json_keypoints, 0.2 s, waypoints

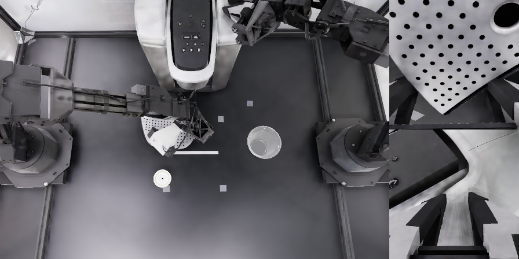R 259 -83 324, 50 74 -44, 83 -56 1, 21. L 96 -1 19, 14 -13 -98, 71 71 1, 55. Camera -150 -6 785, 28 1 -96, 0 -100 -1
{"right": {"points": [198.2, -172.0, 377.1, 241.6, -71.3, 324.0, 275.8, -94.3, 324.4]}, "left": {"points": [78.8, 14.2, 136.6, 122.5, 25.2, 19.2, 69.1, -28.0, 18.5]}}

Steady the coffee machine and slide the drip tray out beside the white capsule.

{"right": {"points": [199.2, -174.1, 372.5, 240.0, -74.0, 316.3, 275.2, -97.2, 316.3]}, "left": {"points": [73.7, 54.2, 141.7, 113.6, 68.6, 23.4, 61.8, 14.6, 23.0]}}
